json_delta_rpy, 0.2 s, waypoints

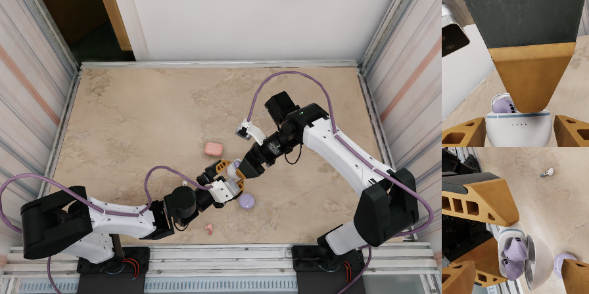R 203 -64 197, -21 71 -68, 74 -34 -58, 63. L 191 -36 187, 67 -74 -8, -68 -57 -46, 49. Camera -167 -7 962, 49 0 -87, -1 -100 -1

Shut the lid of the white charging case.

{"right": {"position": {"x": -5.2, "y": 8.3, "z": 7.0}, "rotation": {"roll": 0.1, "pitch": 0.7, "yaw": 0.2}, "grip": 0.69}, "left": {"grip": 0.07}}
